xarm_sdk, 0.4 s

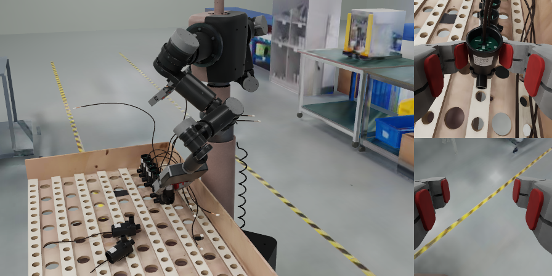R 536 -405 193, 76 1 -65, 2 -100 1, 106. L 50 388 100, 59 -50 -63, -66 -75 -3, 40. Base. Camera -729 1817 896, 37 -86 -34, -92 -40 0
right.set_servo_cartesian([536.0, -405.3, 193.5, 179.5, -49.2, 1.4])
right.set_gripper_position(850)
left.set_servo_cartesian([50.5, 388.3, 100.3, -177.5, -50.6, -43.4])
left.set_gripper_position(324)
base.move(0.0, 0.0, 0.0)

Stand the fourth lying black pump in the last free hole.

right.set_servo_cartesian([536.2, -405.1, 193.4, 179.4, -49.2, 1.4])
left.set_servo_cartesian([51.9, 386.8, 97.3, -177.3, -50.8, -43.5])
left.set_gripper_position(320)
